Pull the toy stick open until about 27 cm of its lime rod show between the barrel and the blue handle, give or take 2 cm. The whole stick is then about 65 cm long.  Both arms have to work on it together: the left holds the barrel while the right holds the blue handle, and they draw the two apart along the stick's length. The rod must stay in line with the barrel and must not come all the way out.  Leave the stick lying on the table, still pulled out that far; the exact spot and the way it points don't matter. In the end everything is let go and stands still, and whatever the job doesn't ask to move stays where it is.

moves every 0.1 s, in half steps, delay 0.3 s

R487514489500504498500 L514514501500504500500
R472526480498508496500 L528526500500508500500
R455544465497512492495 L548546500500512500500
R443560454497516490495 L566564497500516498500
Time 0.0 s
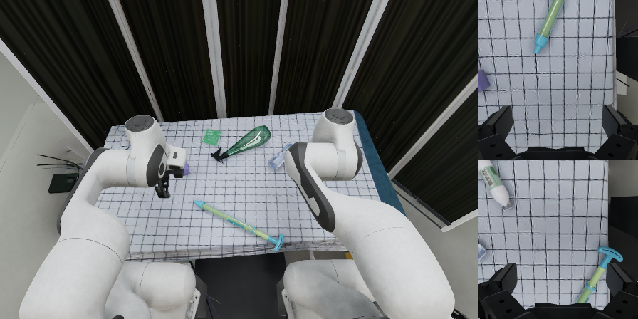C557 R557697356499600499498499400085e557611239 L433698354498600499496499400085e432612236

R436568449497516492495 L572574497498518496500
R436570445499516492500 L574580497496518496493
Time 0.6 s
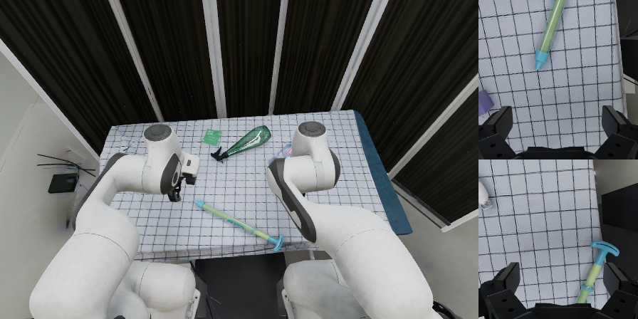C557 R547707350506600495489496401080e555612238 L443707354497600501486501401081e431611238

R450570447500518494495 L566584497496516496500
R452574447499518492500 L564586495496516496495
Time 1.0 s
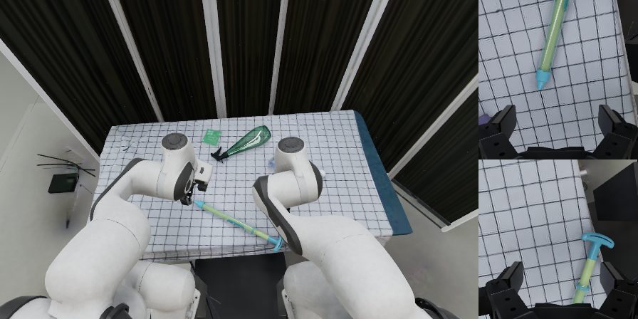C557 R538717343511599493480495402074e555612237 L451716354498600501478501402078e431609244

R456588453495518492493 L558592494496518496500
R457594455493520492493 L554594492494518496500
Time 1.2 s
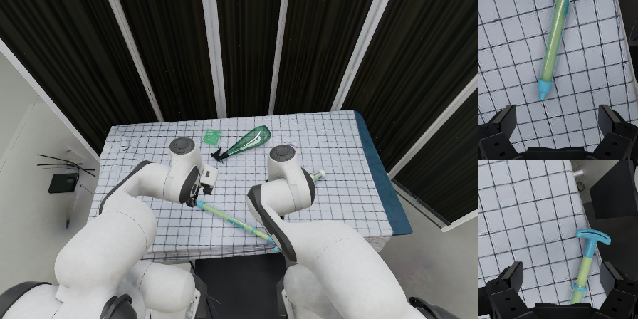C557 R535721339513599493476496403074e554613236 L456721355498600502474501403075e431607248

R459596455491518493494 L550594492494518496500
R465598458490518495500 L544594493494518496495
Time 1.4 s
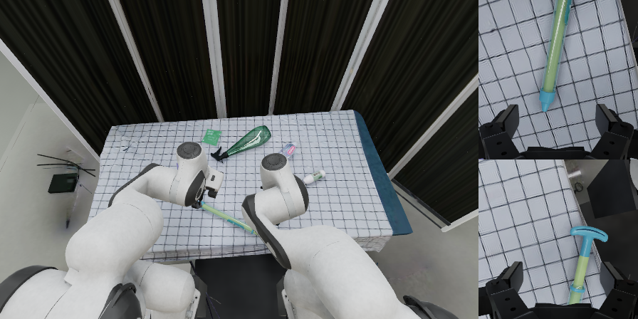C557 R532726336516599493472498404074e553612237 L460727355498600502470501405073e432606253

R471592462490516495500 L538590493494516496495
R477584466490516497500 L529582492496514496495
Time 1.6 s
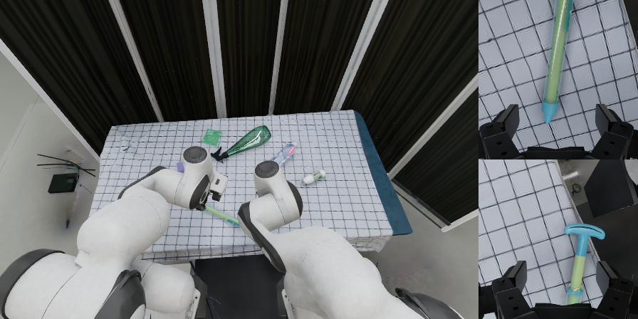C557 R530731333518598493467499406067e552611239 L463732355498600502466501406073e433605259

R484574469490514497500 L523570492496512496500
R488562475492512499500 L519558491496512498500
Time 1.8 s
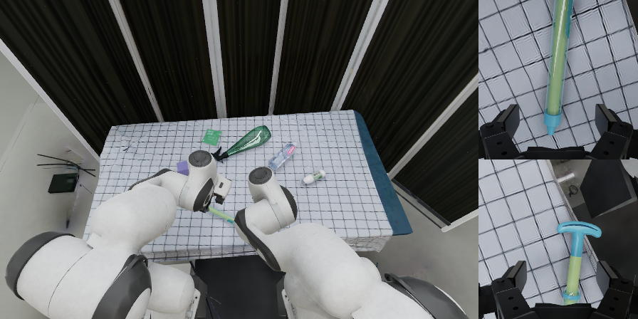C557 R527737331520598491464499407067e551609244 L466738355499600502462501407070e435604265

R497552482494510498495 L515548491496510498500
R501544486494510498495 L514542493498510498500
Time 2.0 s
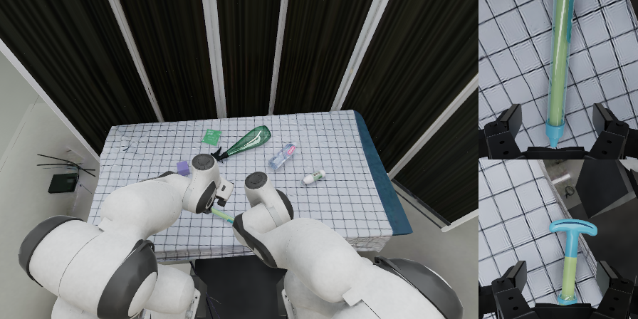C557 R526742329521597490461499408067e549608250 L468743355499600501460501408068e436604271

R505540490496508498495 L510536493498508498500
R507536491496508496500 L508534493498508498500
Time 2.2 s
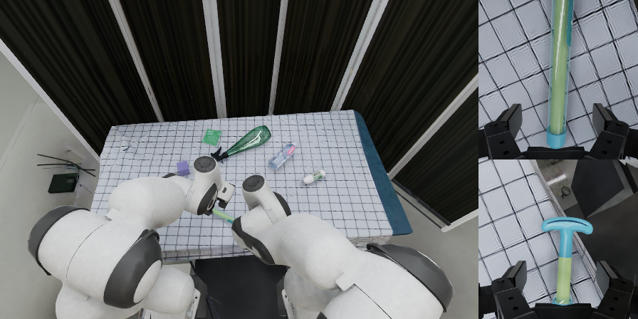C557 R525746327522597488459498409067e548607254 L468746354500600501458501409067e437604275

R507536491496506496500 L508534493498508500500
R509536491496506496500 L508534493498508500500
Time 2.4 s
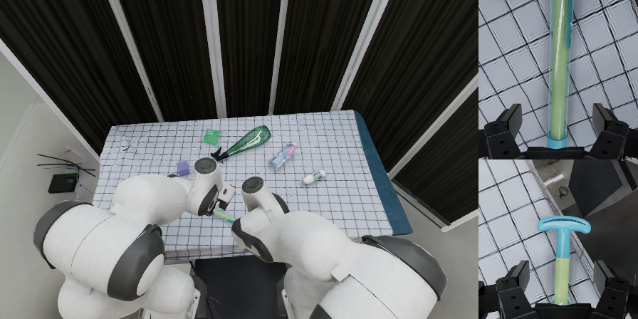C557 R524748326522597487457497410062e547606257 L469748354500600501457501410067e438604278

R510534493496504496500 L508534493498508500500
R510528493 L506528494498506500500
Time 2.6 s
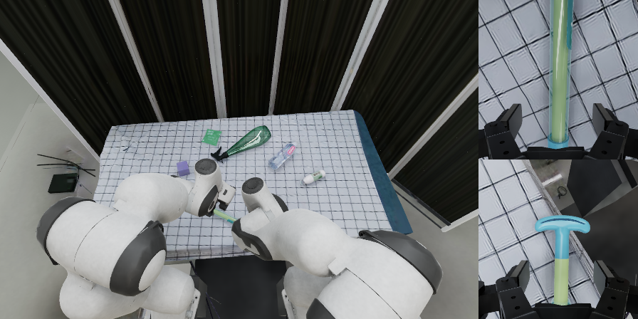C557 R524750326522597486456497410062e546606259 L469750354500600501456501410067e438604279

R508522495 L504524494498506500500
R508518495 L504518494498506500500
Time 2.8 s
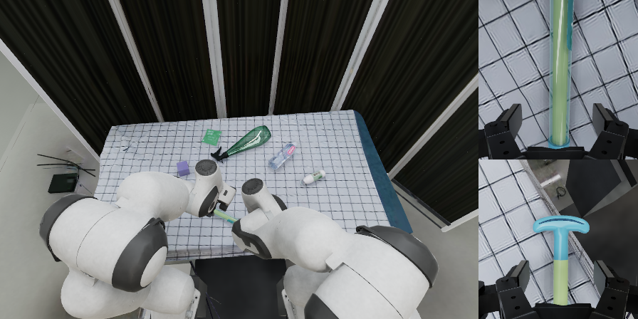C557 R524751326522597486454497411062e546606261 L470751354500600501456501410067e439604281

R508516497 L504516494498506500500
R508514497 L504514496
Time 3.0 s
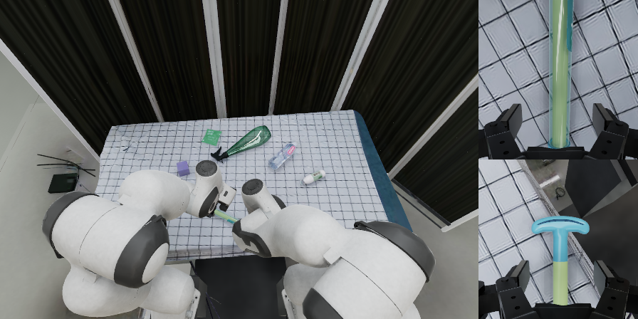C557 R524752325522596485454497411062e546605262 L470752354501600501455501411067e439605282

R508514497 L504514496
R508514497 L504514496
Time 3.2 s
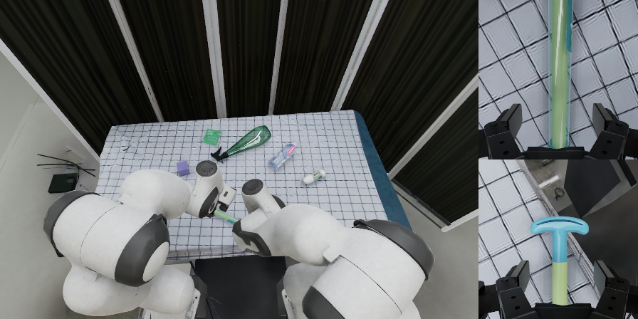C557 R524752325522596485454497411062e545605263 L470752354501600501455501411067e439605282

R508514497 L504514496
R508514497 L504514496
R506514498 L504514496
R504512498 L504512496
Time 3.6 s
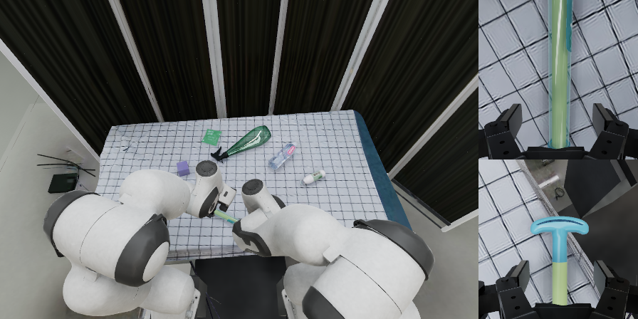C557 R525752325522596485454497411062e545605263 L470752354501600501455501411067e439605283

R502508498 L502508498
hold
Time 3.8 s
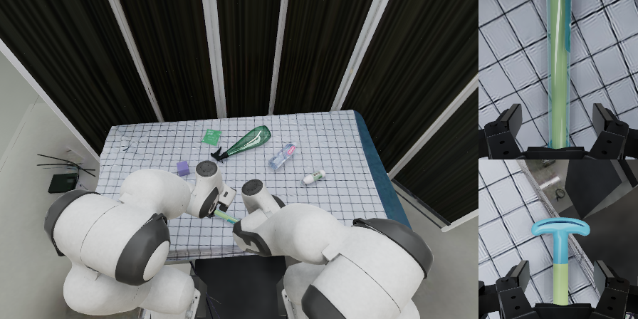C557 R525753325523596485454497411062e545605264 L470753354501600500454500411067e439605283

hold
hold
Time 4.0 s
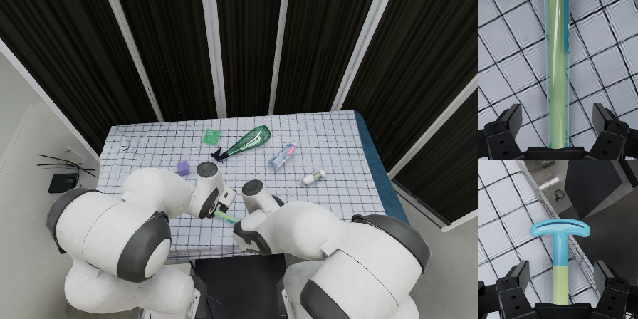C557 R525754325523596484454496411062e545605265 L470754354501600500453500412067e439605284

hold
R508514495 L500518502
